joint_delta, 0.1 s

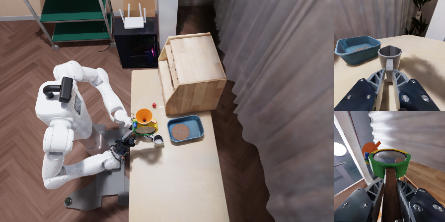R joints -119 -66 76 -106 88 -7 58, 327 -101 251, 66 42 62, 68 1 -73, 24. L joints 71 -59 -18 -99 -40 5 32, 419 -60 43, 79 -50 -37, -54 -84 -1, 14. Camera 472 -586 1431, 5 46 -89, 100 -9 1

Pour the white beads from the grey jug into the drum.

R500500500500500500500476 L500500501502500500497486
